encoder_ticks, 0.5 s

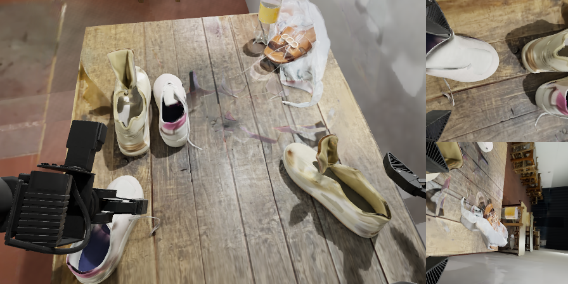R joints 31 -10 -53 -160 -38 59 29, 368 -350 201, 93 22 -31, 23 -97 -1, 108. L joints 71 101 77 -130 156 51 69, 348 246 140, 28 -7 -96, -25 -97 0, 102. Camera 159 77 714, 46 -7 -89, -15 -99 0
2399,1931,1440,232,1620,2717,2384,108,2851,3202,2920,570,3822,2630,2828,102

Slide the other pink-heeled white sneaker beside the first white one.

2399,1931,1440,232,1620,2717,2384,108,2831,2989,2938,479,3720,2798,2724,102
